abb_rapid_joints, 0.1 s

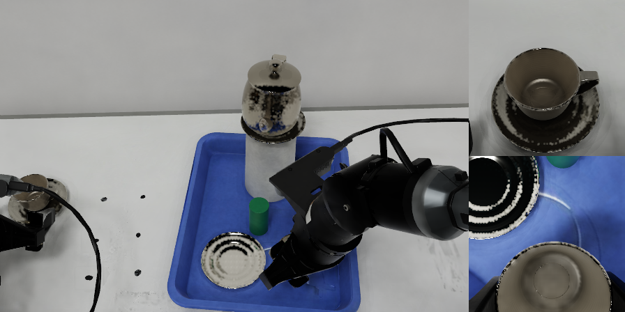R joints 34 112 -66 4 29 -7, 346 -77 64, 28 21 -94, 59 -81 0, 55. L joints 15 116 -43 34 -39 -14, 446 334 49, 81 -16 -57, -19 -98 0, 99. Camera 13 -1 620, 68 1 -73, -1 -100 -3
T_ROB_R: MoveAbsJ [34.0,112.0,-66.5,3.5,28.7,-6.7], vmax, fine, tool0;
T_ROB_R: g_MoveTo 54.5;
T_ROB_L: MoveAbsJ [14.9,116.4,-43.3,34.3,-38.6,-13.9], vmax, fine, tool0;
T_ROB_L: g_MoveTo 99.2;

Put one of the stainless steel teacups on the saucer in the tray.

T_ROB_R: MoveAbsJ [37.1,112.9,-70.5,-3.6,31.8,8.8], vmax, fine, tool0;
T_ROB_R: g_MoveTo 41.9;
T_ROB_L: g_MoveTo 99.8;
